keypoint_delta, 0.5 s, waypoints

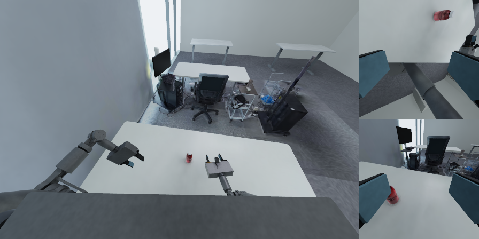R 246 812 428, -8 28 96, 99 -4 10, 82. L -263 726 350, 58 81 -7, 81 -56 18, 82. Base. Camera 1066, 0 71 70, 100 -1 0

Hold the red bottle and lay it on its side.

R497524497490498493488498504 L510508506503494481506494473 B500500499
